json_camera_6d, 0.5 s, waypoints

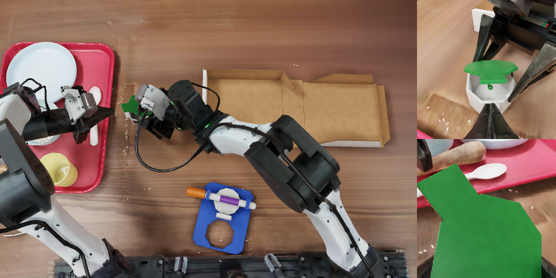R -162 -69 922, -82 -15 55, 35 -90 26, 63. L -235 -62 867, 84 -22 50, 39 89 -26, 0. Camera 905, -1 -29 -96
{"right": {"position": [-0.162, -0.069, 0.922], "rotation": [-0.457, -0.408, -0.790, 0.347, -0.900, 0.265], "gripper": 0.063}, "left": {"position": [-0.235, -0.062, 0.867], "rotation": [0.390, -0.409, -0.825, 0.385, 0.886, -0.258], "gripper": 0.000}}

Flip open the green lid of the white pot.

{"right": {"position": [-0.161, -0.074, 0.927], "rotation": [-0.452, -0.432, -0.780, 0.386, -0.884, 0.265], "gripper": 0.077}, "left": {"position": [-0.243, -0.059, 0.874], "rotation": [0.395, -0.423, -0.815, 0.395, 0.880, -0.265], "gripper": 0.000}}
